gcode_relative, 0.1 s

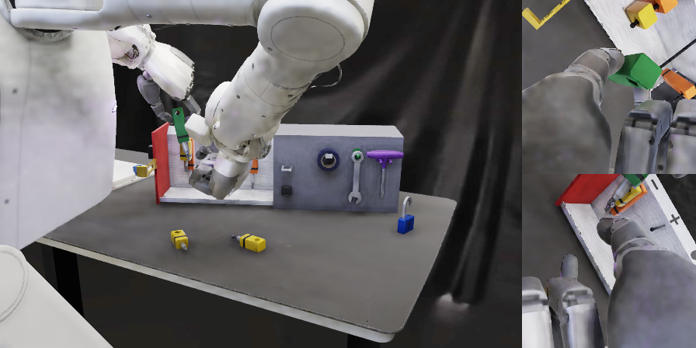R 331 -146 127, 27 95 -17, 7 15 99, 35, tips -45 -77 198, -42 -119 196, -23 -77 97, -3 -80 91, 15 -86 82. L 400 -43 202, 46 27 -85, 54 -84 3, 23, tips -41 83 196, -41 114 196, -20 77 100, 0 78 93, 19 82 85. Camera -416 -695 397, 84 46 -29, 48 -87 0

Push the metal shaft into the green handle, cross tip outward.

T1 G91 G1 X-2.2 Y-6.2 Z-2.3 A-3.3 B-2.9 C3.3 S38.2
T2 G91 G1 X0.0 Y0.0 Z0.0 A0.0 B0.0 C0.0 S0.0
